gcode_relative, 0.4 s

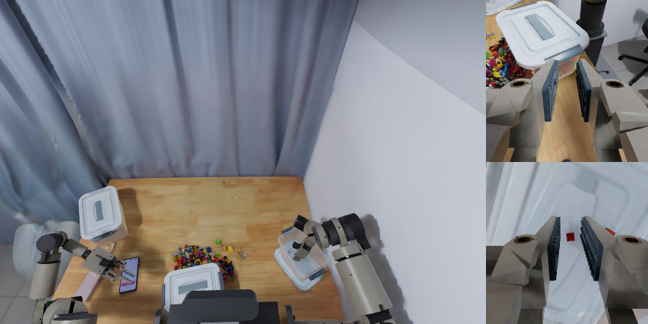R 414 -345 42, 9 13 -99, 83 -56 0, 17. L 265 407 231, -30 -79 -54, -94 35 -1, 16. Camera -84 -34 1258, 70 -3 -71, -3 -100 2

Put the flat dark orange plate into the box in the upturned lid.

T1 G91 G1 X0.2 Y-0.1 Z14.5 A0.0 B0.0 C0.0 S18.3
T2 G91 G1 X0.0 Y0.0 Z0.0 A0.0 B0.0 C0.0 S15.9
